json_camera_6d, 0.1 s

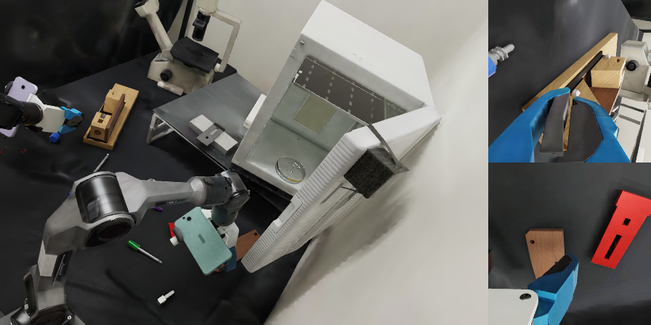R -67 245 913, -21 61 76, -57 -71 42, 89. L -524 -134 1048, 0 -11 99, 45 -89 -10, 0. Camera 867, 37 -66 -66
{"right": {"position": [-0.067, 0.245, 0.913], "rotation": [-0.798, 0.345, -0.495, -0.566, -0.710, 0.419], "gripper": 0.089}, "left": {"position": [-0.524, -0.134, 1.048], "rotation": [-0.893, -0.447, -0.052, 0.450, -0.888, -0.099], "gripper": 0.000}}

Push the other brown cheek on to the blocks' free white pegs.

{"right": {"position": [-0.071, 0.248, 0.916], "rotation": [-0.794, 0.335, -0.507, -0.566, -0.712, 0.415], "gripper": 0.090}, "left": {"position": [-0.523, -0.134, 1.048], "rotation": [-0.893, -0.446, -0.052, 0.449, -0.888, -0.099], "gripper": 0.000}}
